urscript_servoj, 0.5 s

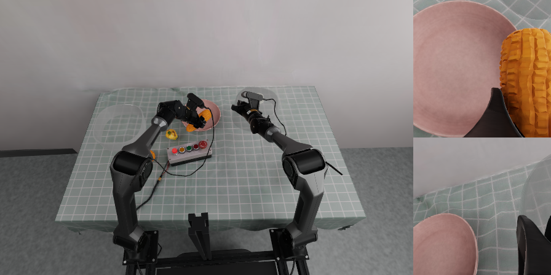R joints 14 111 -76 15 -10 12, 543 -140 143, 89 21 -40, 2 -91 -42, 17. L joints -22 115 -98 -22 46 39, 468 48 131, 39 -43 -81, -74 -68 1, 44. Camera -107 10 884, 54 1 -84, -2 -100 -2
servoj([0.2503, 1.9376, -1.3181, 0.2634, -0.1708, 0.2163]) # right
rq_move(211) # right
servoj([-0.3917, 2.0053, -1.7182, -0.3871, 0.8039, 0.6757]) # left
rq_move(141) # left

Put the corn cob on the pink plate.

servoj([0.2073, 1.8926, -1.1153, 0.3094, -0.4980, -0.0451]) # right
rq_move(209) # right
servoj([-0.3176, 2.2768, -2.1411, -0.3071, 0.8889, 0.5178]) # left
rq_move(255) # left
